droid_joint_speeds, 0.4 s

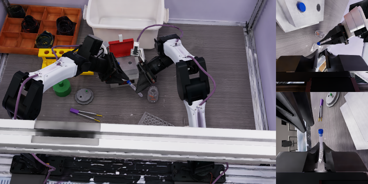R joints 17 131 104 -79 -62 -54, 308 -61 99, -39 80 -45, 68 -7 -73, 10. L joints -30 101 72 -21 29 -59, 322 -3 150, 25 -71 -66, 20 -63 75, 25. Camera -391 -88 1284, 50 2 -87, 5 -100 0

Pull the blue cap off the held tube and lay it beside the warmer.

[0.00, 0.00, 0.00, -0.01, 0.00, 0.00, 1.00, -0.03, 0.07, 0.02, 0.05, -0.02, -0.03, 0.70]
